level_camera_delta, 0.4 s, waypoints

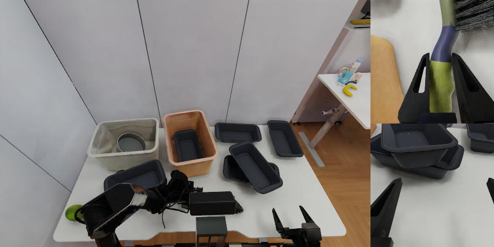R 360 705 213, -5 7 100, 100 -7 6, 97. L 36 773 309, 70 65 30, -9 49 -86, 26. Camera 815, -2 72 69, 100 3 0

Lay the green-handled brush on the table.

L502511501501502499474
